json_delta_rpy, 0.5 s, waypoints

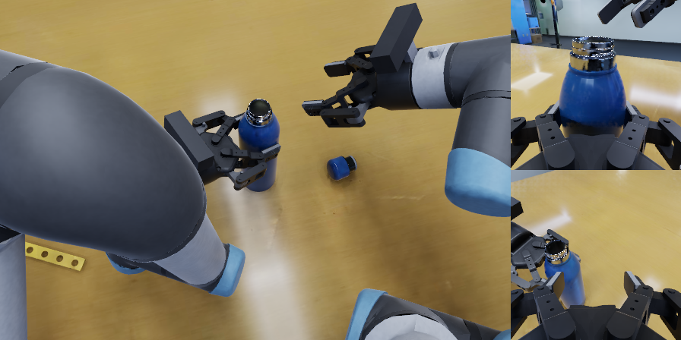R 436 -148 255, 54 58 -61, 73 -68 0, 70. L 441 -54 158, 33 -91 -24, -94 -34 0, 65. Camera 75 53 772, 44 -12 -89, -26 -97 0

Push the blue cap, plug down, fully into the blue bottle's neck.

{"right": {"position": {"x": -21.0, "y": -43.6, "z": -77.9}, "rotation": {"roll": -26.4, "pitch": 22.4, "yaw": 22.1}}, "left": {"position": {"x": 0.1, "y": -0.7, "z": -0.3}, "rotation": {"roll": 0.0, "pitch": 0.1, "yaw": 0.0}, "grip": 0.30}}
